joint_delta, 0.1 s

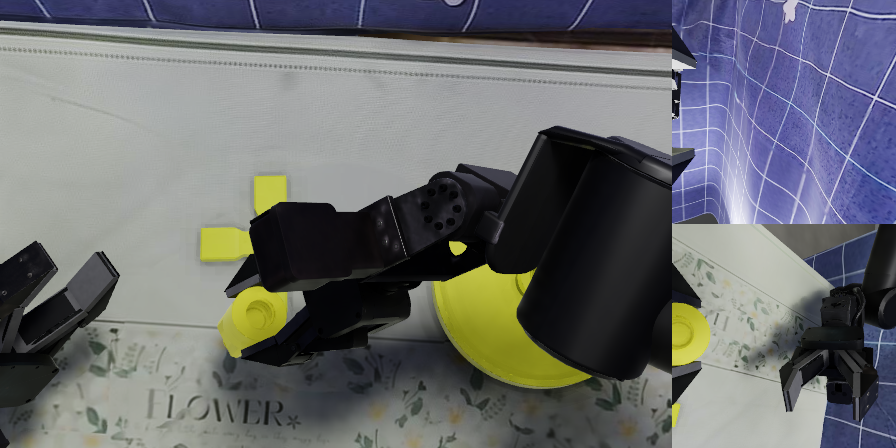R joints -35 -34 63 -124 -13 46 49, 262 85 152, -21 72 -67, 97 26 -2, 41. L joints 26 23 16 -94 104 65 -45, 293 215 192, 62 -68 39, -10 43 90, 58. Camera 155 26 840, 25 0 -97, -1 -100 0

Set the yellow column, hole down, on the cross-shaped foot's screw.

R528488434579447376527459 L500500500500500500500501
